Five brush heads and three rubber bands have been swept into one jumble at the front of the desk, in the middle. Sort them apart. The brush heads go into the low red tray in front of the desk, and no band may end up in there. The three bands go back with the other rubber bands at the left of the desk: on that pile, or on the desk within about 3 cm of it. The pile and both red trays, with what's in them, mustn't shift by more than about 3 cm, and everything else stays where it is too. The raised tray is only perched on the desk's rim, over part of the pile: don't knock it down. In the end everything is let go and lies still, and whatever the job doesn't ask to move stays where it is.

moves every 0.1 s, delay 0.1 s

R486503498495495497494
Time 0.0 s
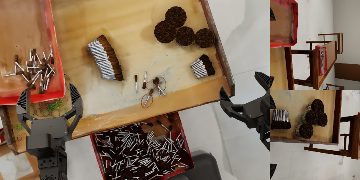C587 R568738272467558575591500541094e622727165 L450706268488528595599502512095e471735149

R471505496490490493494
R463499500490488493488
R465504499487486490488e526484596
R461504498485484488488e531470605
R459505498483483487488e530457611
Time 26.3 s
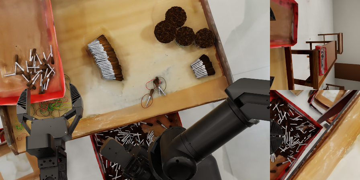C587 R495773217472595515551501586003e575678251 L450706268488528595599502512095e471735149

R502538495500485501500
R502536497501484501500
R504537497502486500500
R503537497502488500500e503528489
R503537496500494499500e508536486
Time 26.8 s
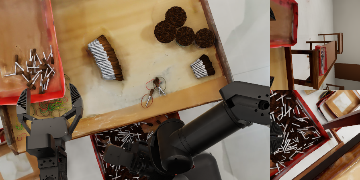C587 R495791215467594510526499597003e575687248 L450706268488528595599502512095e471735149

R502533495
R500521496
R500514497500500500521
R500512498500500500521e507518491
R500508498500500500516e510518491
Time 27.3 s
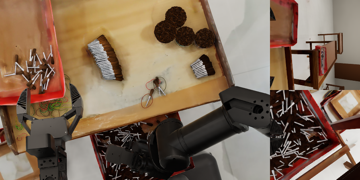C587 R496801214468594509526500597017e577696244 L450706268488528595599502512095e471735149

R500502498499501500506
R499485498
R501472497
R498478498e509500502
R498492499e506505498
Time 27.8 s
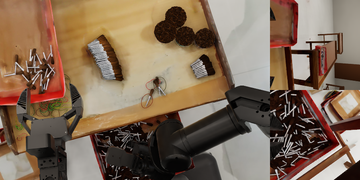C587 R496794214468594509526500596023e580698244 L450706268488528595599502512095e471735149

R500501497
hold
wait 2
R499486501500503500500
R499471503500505500500
R497463504500506501500
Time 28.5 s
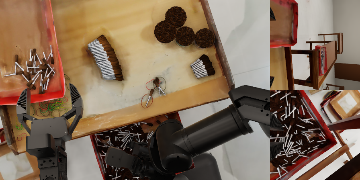C587 R496789214469595510530500595023e582699244 L450706268488528595599502512095e471735149

R497464505501507501500e511501501
R497465503500507501500e510504499
R498465500499507501500
R498465503500506501500
R498465504500506501500
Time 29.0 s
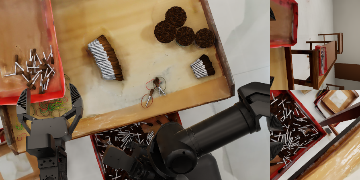C587 R496772216470594514542499591023e586697245 L450706268488528595599502512095e471735149

R501466509500507501500
R504467511500507501500
R509471517500507501500
R512474519500506501500
R516480524501507501500
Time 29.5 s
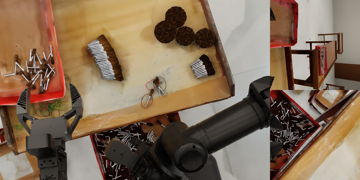C587 R500757222472594518553500585023e591691248 L450706268488528595599502512095e471735149

R517484525501507501500e522478509
R520490526500507500500e523477508
R522493527501506500500
R523496526500507500500
R521496526500507500500
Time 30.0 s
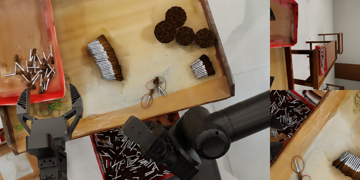C587 R510752236473594522563500578023e603684251 L450706268488528595599502512095e471735149

R521495527500506500500
R521495526500506500500e523484499
R519495524500506500500e520485499
R517497520500505500500
R514498516500504500500
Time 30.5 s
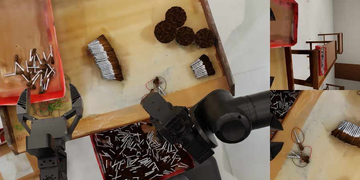C587 R519750247476594524570500571023e613679251 L450706268488528595599502512095e471735149

R508498510
R506498508500502500500
R506498508500503500500
R506498509
R505499507
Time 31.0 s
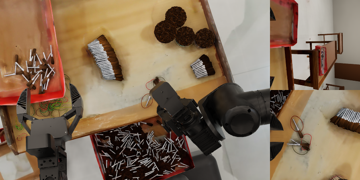C587 R523749253477594526574499567023e618677250 L450706268488528595599502512095e471735149

R505499506500502500500e504491500
R504498506e504491501
R505499506
R505500505500501500500
R503500504
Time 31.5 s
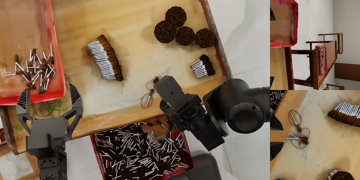C587 R525749256478594526575499566023e619675250 L450706268488528595599502512095e471735149

hold
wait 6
R496508505499501500494
R491516510499501500494
R492522510
R494524507
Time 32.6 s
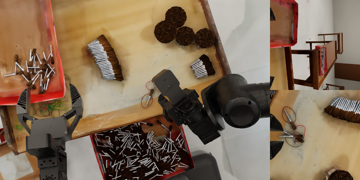C587 R523752259478594526576500565018e618675250 L450706268488528595599502512095e471735149

R498519503
R500514500
R500509498
R500506497
R500504499500500500494
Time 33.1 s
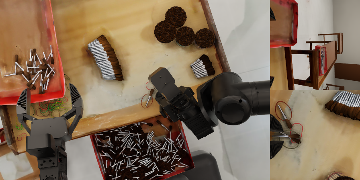C587 R522760260478594526576500565017e616679250 L450706268488528595599502512095e471735149

R500503499500500500494
R500502499500499500491
R500501499500499500492
R500498499500500500494
R500496500500500500495
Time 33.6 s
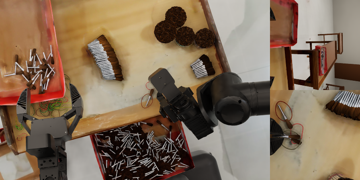C587 R522760260478594526576500565005e616679250 L450706268488528595599502512095e471735149

R500486499
R501477498
R502473491
R503474484500500500504e508498498
R501485488e505502498
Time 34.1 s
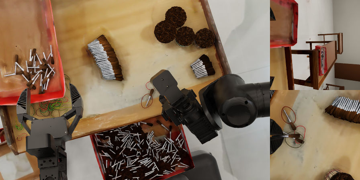C587 R523752257478594526576500565003e617676250 L450706268488528595599502512095e471735149

R499495495
hold
hold
hold
R495502487
R489504474
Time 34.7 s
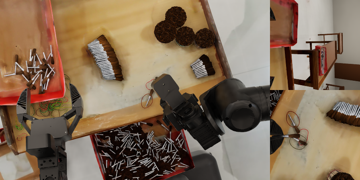C587 R523749254478594526577500564003e617678250 L450706268488528595599502512095e470735150

R486505465 L512507499494503500494
R487506464 L525515498489505501494
R487506465 L531512499488506501494e477494520
R487506465e479507503 L532513499488507501488e452485518
R487506465e477504504 L527518496485506502488e443478526
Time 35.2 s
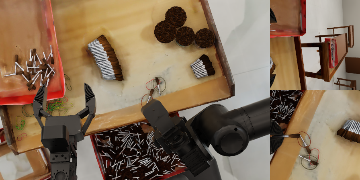C587 R516752237478594526577501564003e609684250 L461712268494540591600503505088e464733156

R488505467 L533521494482507502488e442474532
R488507467 L536522492479508502488e444470535
R488510466500498500500 L539523490478509502488e442464535
R489515467e472506500 L538526490476509502488e443460535
R490519470e471504500 L535529490475509502488e451459536
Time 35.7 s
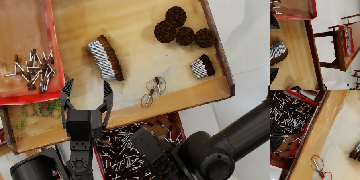C587 R510756221478594526576501565003e598690249 L477719267504558581600504493068e448724166

R493524477 L532530492477508503488e465463535
R495529480 L528523498484506503488
R498534485 L530518498487506502488
R499535489e490512493 L530517498487506502488e494476531
R501536494e493511494 L530517499487506501488e493473531
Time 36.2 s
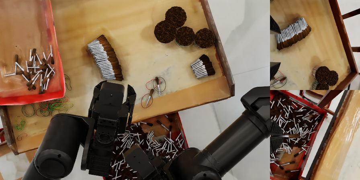C587 R507770212477594526576501565003e589696246 L493731264511581557598501480050e437711181

R502536496 L528517499487505502488
R503537496 L528517499490497502488
R502537496 L529517499493489501488
R502536496 L529517497495488501488
R502536497 L529517496495488502488
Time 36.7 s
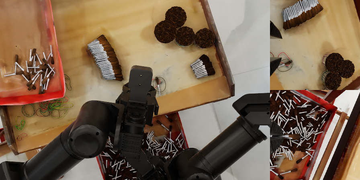C587 R507786211477594526576500565003e588702242 L506739264507589544599498487034e437701193

R502536496e503522483 L530517496494488502491e510473530
R502536497e505524481 L529517497494488502495
R502526497500500499521 L526516498495489501500
R501514500500500500521 L522514498496490501500
R499507499500500500516 L516511498497492501500e517484519
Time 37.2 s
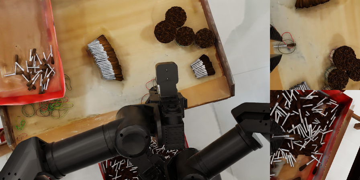C587 R508801210477594526576500565017e589710236 L522747263497594535599499512024e444691207

R501504499500500500507 L508506499498496501500e508483513
R500500499e505505495
R500494498e507505496 L498500502
R500489498 Le499484506
R499488498 Le499479508
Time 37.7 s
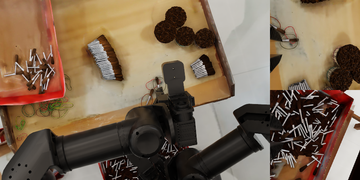C587 R508800209478594526576500565023e590711235 L525749262496595532599499516024e447686211

R500491499 L498498502
R500492500
R500492500 Le501484506
R499492500 Le502478507
R499493500e504503498 L499498501
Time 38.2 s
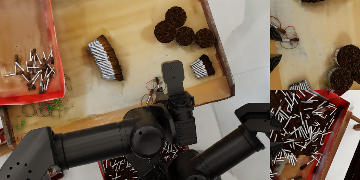C587 R508796209478594526576500565023e591711236 L524749263495594533599500516024e447679214

R500495501e504503497
R500498500 Le502490503
Le502490503
hold
hold
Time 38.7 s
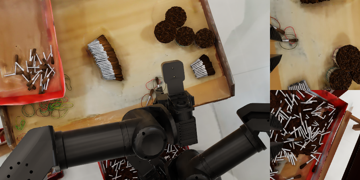C587 R508795209478594526576500565023e592711235 L524749263495594533599500516024e447674215

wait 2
L500508508500502501494
L499515515500503501494
L497513513501501501490
L497512509500500500492
L499514506500501500495e505494504
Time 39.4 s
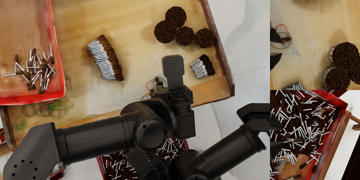C587 R508795209477594526576500565023e592711235 L524753267495594534599500513016e449674216

L497514506e505494504
L497509506
L498506505
L499506502
L499508499
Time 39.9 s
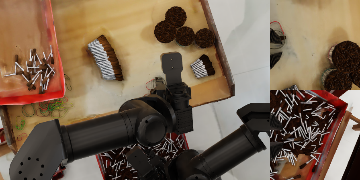C587 R508795209477594526576500565023e592711235 L524758269495594534599500512013e451673217

L500509499
L500509500
L499507500
L499504500
L499504499
